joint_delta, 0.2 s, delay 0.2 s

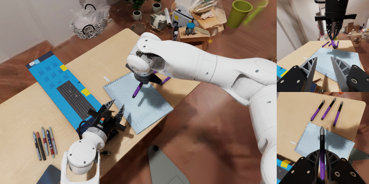R joints -31 -37 28 -94 147 -15 -89, 478 -286 139, 21 -18 -96, -92 -36 -14, 14. L joints 75 -81 -55 -89 0 14 -31, 465 -148 130, 46 -84 -27, -89 -43 -17, 37. Camera 155 2 763, 40 -34 -85, -64 -77 0

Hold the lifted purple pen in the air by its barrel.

R574411401484481415498486 L500500500500500500500499
